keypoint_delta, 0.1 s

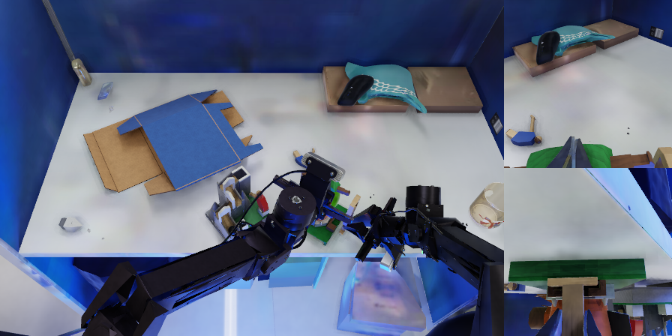R 219 808 405, -59 68 43, -58 1 -82, 13. L 157 681 445, 56 23 80, 82 0 -57, 0. Camera 854, 0 82 57, 100 0 0

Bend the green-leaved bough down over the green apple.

R499500500489499489504498511 L500514499498506500498506500
